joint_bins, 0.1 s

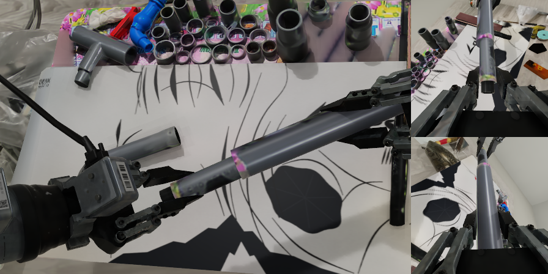R joints 45 16 -105 101 22 31 -17, 485 -179 150, 38 80 -46, 71 7 70, 34. L joints -21 -37 66 -104 -56 22 34, 468 -10 151, 13 -74 -66, -99 -10 -9, 25. Camera 276 -103 705, 40 10 -91, -25 -94 -22

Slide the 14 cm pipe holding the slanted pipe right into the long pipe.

128 128 128 128 128 128 128 0 128 123 127 129 127 130 125 0
